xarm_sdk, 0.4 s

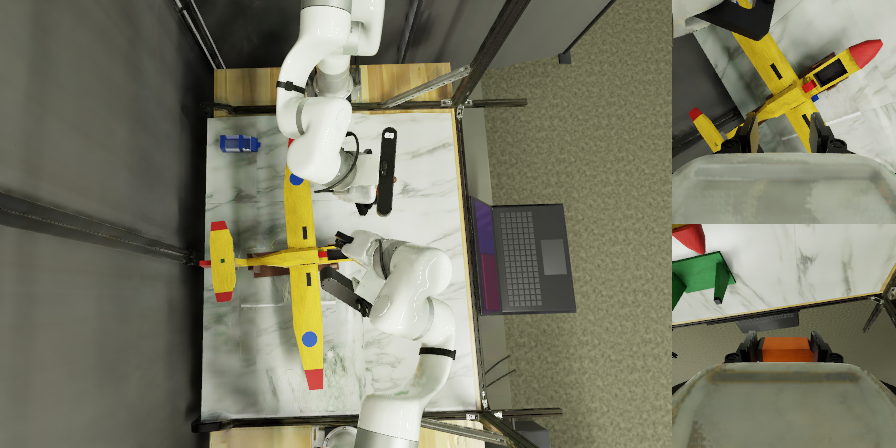R -96 -121 303, -55 0 -84, -13 -99 9, 54. L -19 22 344, 40 -25 -88, -74 49 -47, 46. Camera 16 134 1284, -1 -17 -98, -100 3 0
right.set_servo_cartesian([-96.2, -120.8, 303.5, 174.2, 32.7, -10.4])
right.set_gripper_position(521)
left.set_servo_cartesian([-19.5, 22.5, 343.8, -151.9, 0.7, -123.2])
left.set_gripper_position(440)

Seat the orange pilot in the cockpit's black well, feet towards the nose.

right.set_servo_cartesian([-37.3, -126.5, 369.5, 156.1, 40.9, -50.5])
right.set_gripper_position(132)
left.set_servo_cartesian([-19.4, 22.4, 344.0, -151.9, 0.7, -123.2])
left.set_gripper_position(438)
